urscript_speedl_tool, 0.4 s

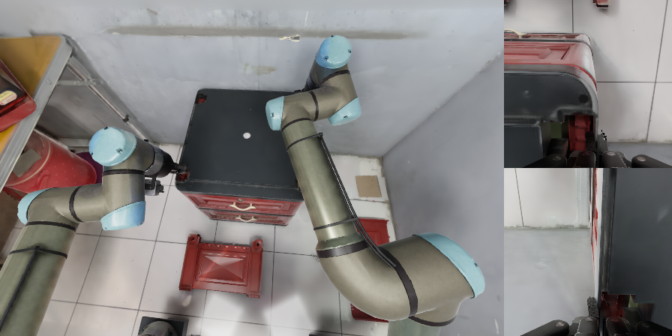R 185 644 550, 2 95 32, -100 -2 10, 4. L -275 643 285, 2 97 26, -100 0 10, 3. Camera 1135, -4 91 41, 100 4 0

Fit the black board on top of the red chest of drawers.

speedl(in_tool([0.000, -0.004, -0.003, 0.00, 0.02, 0.00]), a=5) # right
rq_move(199) # right
speedl(in_tool([0.002, 0.000, -0.005, -0.03, 0.00, 0.01]), a=5) # left
rq_move(200) # left
